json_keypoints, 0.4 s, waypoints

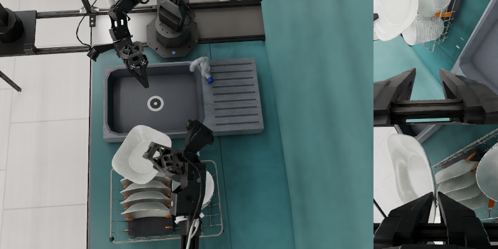R -43 -106 318, -39 25 -89, 75 -47 -46, 3. L -87 134 316, 27 -76 -59, -21 55 -81, 33. Camera 14 -285 1275, 2 29 -96, 100 -6 0
{"right": {"points": [3.5, -136.5, 424.3, -51.5, -100.4, 323.3, -34.0, -111.5, 312.5]}, "left": {"points": [-119.1, 225.6, 386.6, -92.4, 148.6, 294.6, -81.1, 119.4, 337.7]}}

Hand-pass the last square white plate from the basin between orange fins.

{"right": {"points": [-54.2, -160.1, 477.7, -76.6, -165.1, 359.5, -57.2, -161.0, 357.3]}, "left": {"points": [-106.8, 286.5, 438.3, -80.6, 211.4, 344.3, -69.3, 180.5, 388.2]}}
